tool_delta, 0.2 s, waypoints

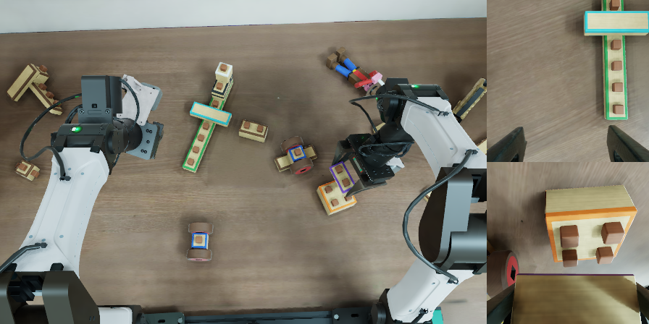R 214 811 268, -42 87 -24, 35 -9 -93, 63. L -194 745 344, 16 87 47, 94 0 -33, 53. Camera 896, 0 94 35, 100 0 0

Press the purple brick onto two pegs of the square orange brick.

R474510492507477492459 L500500500500500500499
